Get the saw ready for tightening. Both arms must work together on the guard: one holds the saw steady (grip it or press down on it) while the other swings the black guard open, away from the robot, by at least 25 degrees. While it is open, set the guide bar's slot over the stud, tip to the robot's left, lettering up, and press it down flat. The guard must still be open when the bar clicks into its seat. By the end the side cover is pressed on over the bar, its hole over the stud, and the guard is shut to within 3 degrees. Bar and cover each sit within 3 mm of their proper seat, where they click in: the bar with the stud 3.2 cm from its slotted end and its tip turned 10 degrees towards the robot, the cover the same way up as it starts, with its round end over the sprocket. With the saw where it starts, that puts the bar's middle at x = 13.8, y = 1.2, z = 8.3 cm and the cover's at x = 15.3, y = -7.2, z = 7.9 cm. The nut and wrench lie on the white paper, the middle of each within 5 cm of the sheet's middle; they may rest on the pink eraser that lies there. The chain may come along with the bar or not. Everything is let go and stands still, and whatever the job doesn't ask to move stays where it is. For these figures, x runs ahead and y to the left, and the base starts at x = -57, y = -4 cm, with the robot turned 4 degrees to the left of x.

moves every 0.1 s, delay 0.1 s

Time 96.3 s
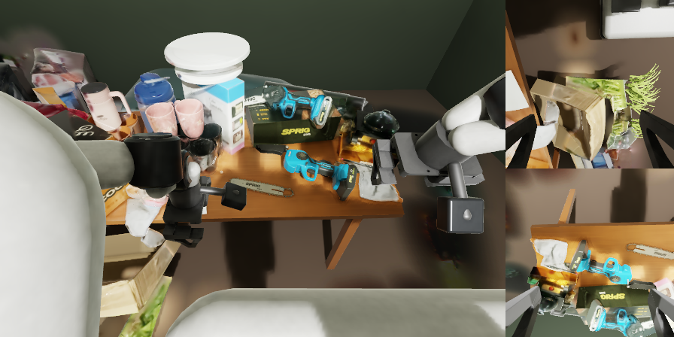C546 R564583321501595530400501502090e623548247 L471617320501600498500498400089e416529268

B519494499
B519495499
B518495499
B518495500
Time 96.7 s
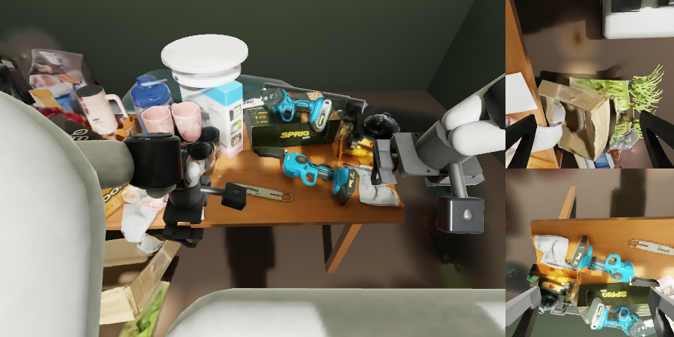C545 R565583323501595531400501501090e625549249 L472617321501600498501498400089e418529268

B518495500
B518494499
B518494499
B518494499
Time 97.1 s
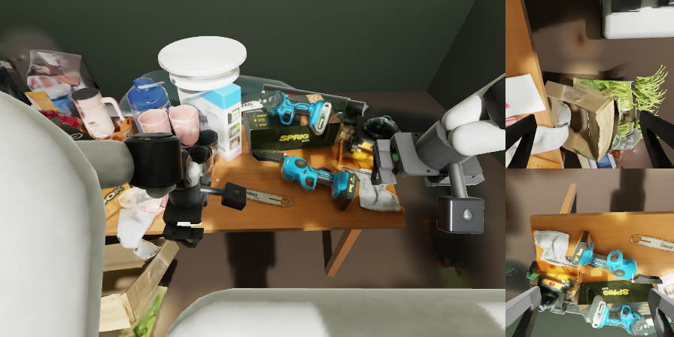C546 R564581322501595530400501501090e623547248 L471615320501600498501498400089e416527268

B518495499
B519495499
B519495499
B519494499
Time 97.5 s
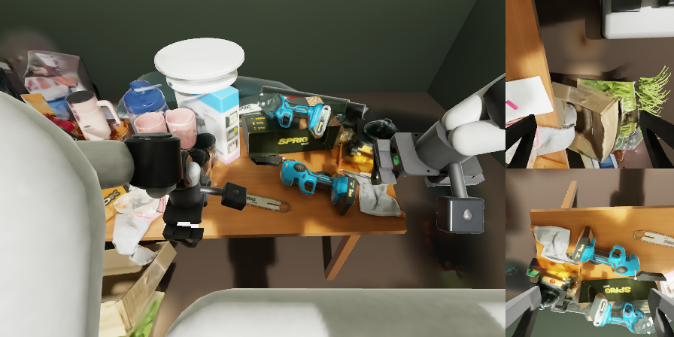C546 R564586320501595530400501502090e623551246 L471620319501600498500498400089e416532267

B518494499
B518494499
B518495499
B518495499
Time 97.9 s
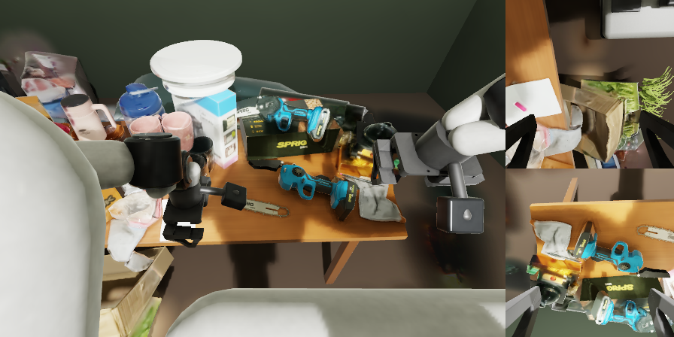C546 R561584322501595530400501502090e620549249 L468618321501600498500498400089e413530269

B518495499
B518494499
B519494499
B519494499
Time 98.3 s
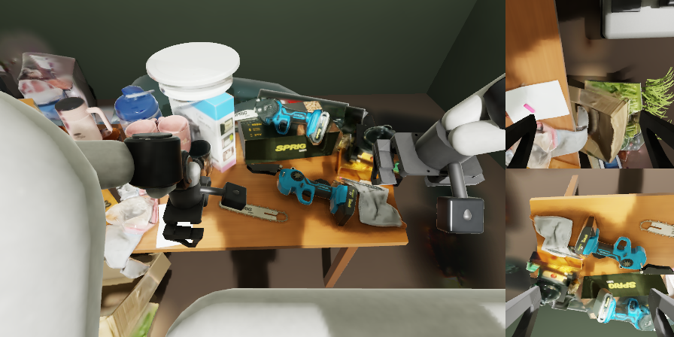C545 R563580322501595530400501502090e622545248 L470614322501600498500498400089e415526270

B519495499
B518495499
B518495499
B518495499
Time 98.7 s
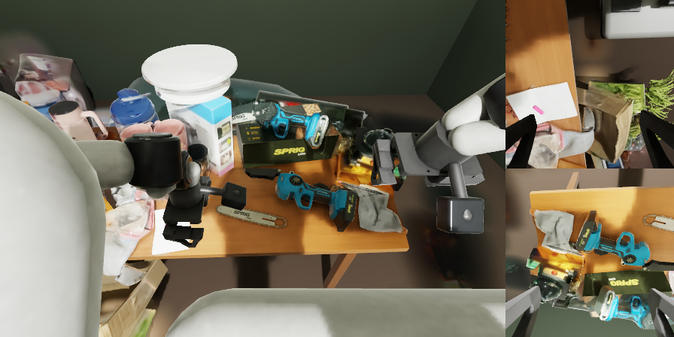C546 R563582324501595531400501500090e623548251 L470616322501600498502498400089e416528269

B518494499
B518494499
B518494499
B519495499
